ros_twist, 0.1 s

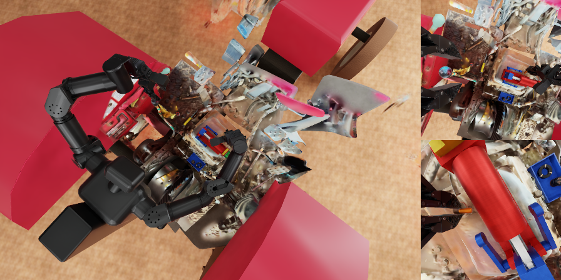R 575 -220 130, 6 10 -99, 52 85 12, 11. L 467 173 488, 4 -25 -97, -96 -28 3, 52. Camera 324 -289 1586, 12 10 -99, 66 -76 0

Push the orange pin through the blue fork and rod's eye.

right_twist: {linear: {x: 0.000, y: 0.037, z: 0.156}, angular: {x: 0.43, y: 0.07, z: -0.42}}
right_gripper: {position: 0.000}
left_twist: {linear: {x: 0.000, y: 0.000, z: 0.000}, angular: {x: 0.00, y: 0.00, z: 0.00}}
left_gripper: {position: 0.053}
